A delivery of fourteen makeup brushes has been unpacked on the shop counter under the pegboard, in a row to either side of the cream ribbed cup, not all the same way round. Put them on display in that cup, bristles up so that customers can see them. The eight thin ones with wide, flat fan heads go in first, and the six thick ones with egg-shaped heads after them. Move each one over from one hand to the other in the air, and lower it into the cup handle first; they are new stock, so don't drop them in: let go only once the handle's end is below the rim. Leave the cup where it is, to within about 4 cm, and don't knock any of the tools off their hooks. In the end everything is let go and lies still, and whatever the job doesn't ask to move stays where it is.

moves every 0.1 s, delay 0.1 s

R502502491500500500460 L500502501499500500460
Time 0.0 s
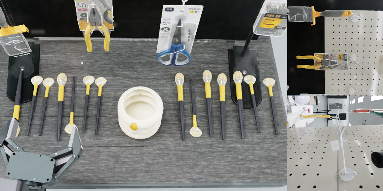C562 R524573366410494544544500590107e589617269 L462662327514484598599501485106e444650193

R504504481500500500460 L501504501497500500460
R509508461500500500460 L502508503494499500460e481498501
R512512445500500500460 L503511504491499501460e475497502
R514518438499501499470 L509516505487500502460
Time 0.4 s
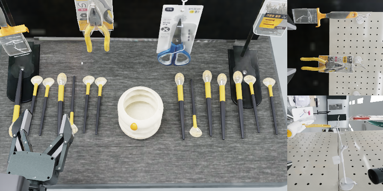C562 R526574355410494543543500590061e593622262 L461665328513491599599500487060e441649193

R514523437498502499482 L509519506485499501465
R512536445495505497494 L508522507483498500481e485499509
R510550453492507494500 L508523508481498501493e480500516
R505562470488509492500 L511521509482500502500
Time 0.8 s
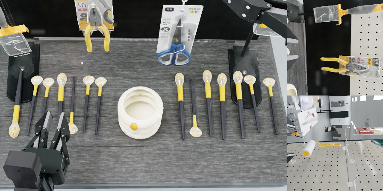C562 R530585332412499548548502588038e599634244 L463675330510516598600499490021e436649195

R502569485486511491500 L510520510482499501500
R499572492485512491500 L509521510482498501500e497504529
R498572494485512490500 L509520511482498501500e495503535
R496571494485511490500e493510479 L508519511483499502500
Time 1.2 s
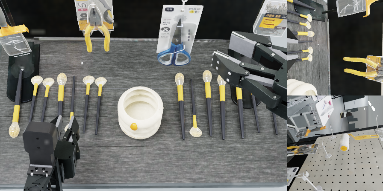C562 R532612326423520560563511577037e600641228 L467687333507544590600499493020e434650204

R496570494485511491500 L507517511484498501500
R496570493485511491500 L506515510487498500500
R495569493484512491500 L504512510489498501500e500499530
R495569494484512491500 L503511507491498501500e495497527
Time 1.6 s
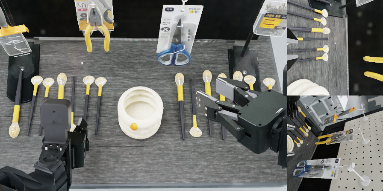C562 R532640325439543566578515561037e595645222 L469695336504563577600499496020e437651216

R495568494485511492500 L503507507493500501500
R496559495487509493500e485506495 L503506504495500500500
R496550495489508494500e489504498 L501502503497500500500
R497532497493505496500 L500501502e491497507
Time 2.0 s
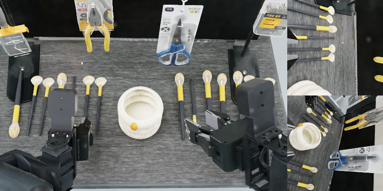C562 R531666323456562565588516545037e587648219 L470698337502570571600500497020e437651224

R496519497496502498500 Le487496506
R499509499
R500504499
R500502500
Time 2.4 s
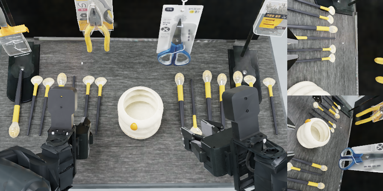C562 R530672323460567563590515541037e585649219 L470698338502571570600500497020e434650226

hold
hold
hold
hold
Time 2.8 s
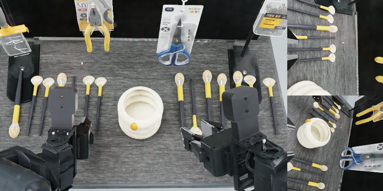C562 R530673323460567563590515541037e585649219 L470698338502571570600500497020e435650226

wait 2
L503504508
L507509516
L512512525
L514514529
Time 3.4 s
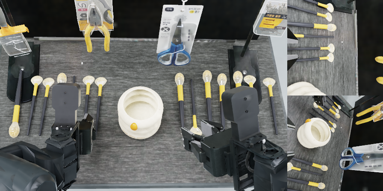C562 R530673323460567563590515541037e585649219 L472701342502571570600500497020e436649230

L512512528e505492531
L510510523e501491527
L506509519
L507509515
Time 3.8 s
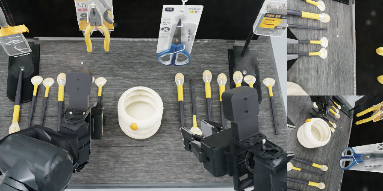C562 R530673323460567563590515541037e585649219 L476706352502571571600500497020e439647241

L507507512
L505505510e499494514
L504503507e496494512
L500505504
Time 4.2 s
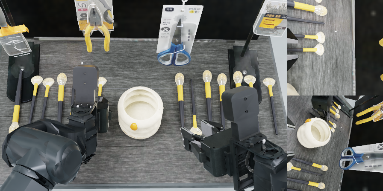C562 R530673323460567563590515541037e585649219 L479709356503571570600499497020e441645246

L501507501
L501508500
L502507501
L502506501e495496506
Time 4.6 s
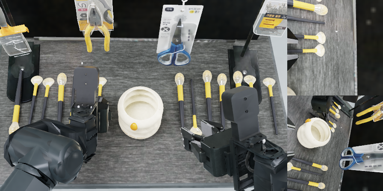C562 R530673323460567563590515541037e585649219 L478712357502571571600500497020e441644248

L502503500e494497505
hold
hold
hold
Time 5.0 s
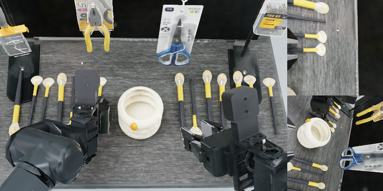C562 R530673323460567563590515541037e585649219 L479713357502571570600500497020e440643249

L500502500
L500504500
L501506500
L502506500
L501506500
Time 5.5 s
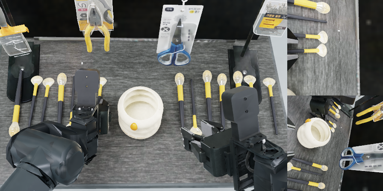C562 R530673323460567563590515541037e585649219 L478714357502571571600500497020e441643249

L501507500e497497505
L501508499e496496505
L500500500500500500500
L500500500
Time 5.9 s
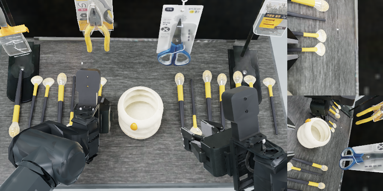C562 R530673323460567563590515541037e585649219 L479715359502570572600499497020e440642251

hold
hold
L501501500500500500479
L501501500500500500479
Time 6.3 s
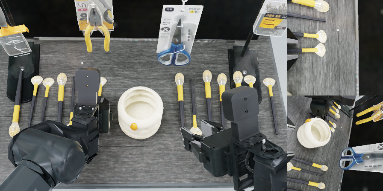C562 R530673323460567563590515541037e585649219 L479715359502570571600500497015e440642251

L501501499500501500489
L501501499500501500493
L500501499500500500493
L500501499500500500493
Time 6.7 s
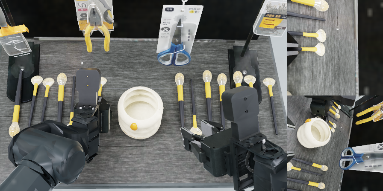C562 R530673323460567563590515541037e585649220 L479715359503570572600499497007e439642251

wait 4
R494497502499500502500 L499491496
R487494503498499505500 L498480493
R472486507495497511500 L495463485507503498493
R460480511493496515500e481498529 L493452476514506496493
R449472516493496518500e477496535 L493450462521510494493
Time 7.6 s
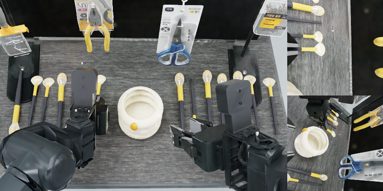C562 R522670323451566557587527542037e579650224 L478705354506565575600498494007e431643244

R447472518492495519500 L497446456527514491493
R445474517492494520500 L501450455528515491493
R447477517492495519500 L503452458527515492493
R457488515493496515500e490490524 L504460467522512494493
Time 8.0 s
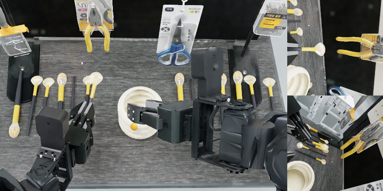C562 R500661330431556546572554543037e569647237 L477682339528530591596493473007e412641224

R465496514495497513500e502491520 L502468475517509495493
R481507510497498506500 L502477485512506496493
R487506505498498503500 L500486491507504498493
R494502503 L499493497504502500493
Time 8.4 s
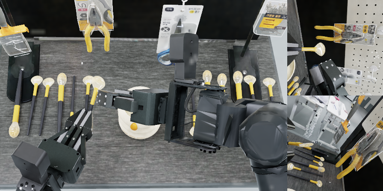C562 R488660334422547540562567541037e566645243 L479670329541507591591494460007e407639216

R497499502e507498504 L499496501
R499498501e508498503 L499497502
R502501501 L500497502
L500496502
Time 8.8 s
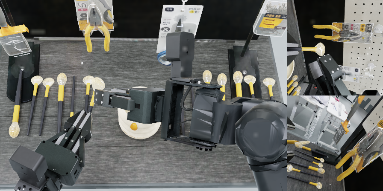C562 R487661335421547539561568541037e567644245 L479670329542506591591495458007e407638216

L500496502
L500497502
L499498501
hold
hold
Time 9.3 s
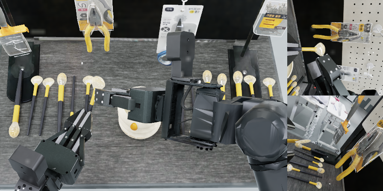C562 R487660335421547539561568541037e568644245 L479669329542505591591495458007e407639216

hold
hold
R494504497499500501486
R488508494499500502486
R480514495498500501490
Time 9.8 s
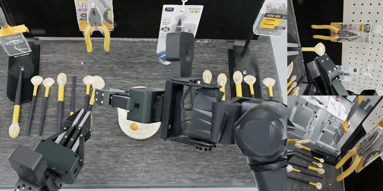C562 R486661335421546539560568541030e568644245 L478669329542505591591495458007e407639216

R476517497e501498504
R480511500e507495508
R490510502
R495504502500500500476
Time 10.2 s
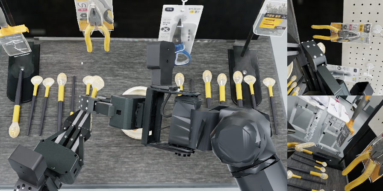C562 R478666334420546538559570540024e567643246 L478669329542505591591495458007e407638216

R498501501500500500476
R498500499500500501486
R497498497500499501494
R497498497500499501494e503499501
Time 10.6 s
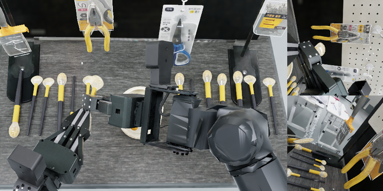C562 R478667335421547539560569539007e567643247 L478669329542505591591495459007e406638216

R496498497500499501494
R496499497 L501500500499500499514
R496499497 L501500500499500499513
R497498498 L501500500500500500511
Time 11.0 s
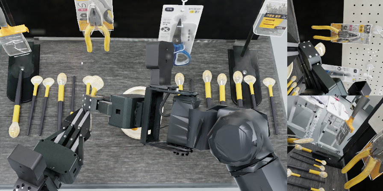C562 R478667335421546539560569539007e568643247 L478669329542505591591495459008e406638216

hold
hold
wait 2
L497496494
L494492488
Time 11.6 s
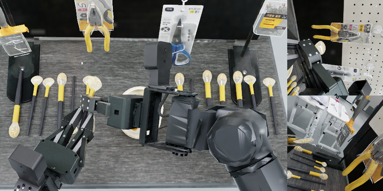C562 R477667334420546538559570540007e568643247 L478669329542505591591495459019e406638215

R504498501502502498494 L492497490496498501500
R508496502504503496494e519497502 L490504496492496502500
R519493506510506492494e529497499 L489516510486492504500
R529492508514508486494 L488527522480489506500
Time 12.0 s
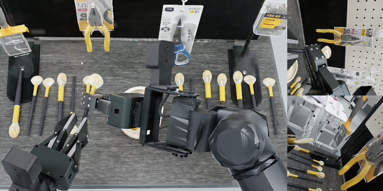C562 R480665336423547544563566541007e572642246 L475670326537515592593493463019e403636215

R534486512518510485494 L488536533476486508500
R536488515520511484494 L492536538475486507500
R537495519519511484494e523497496 L496539539478487506500
R533499521517510485494e520495499 L497540539480488506500
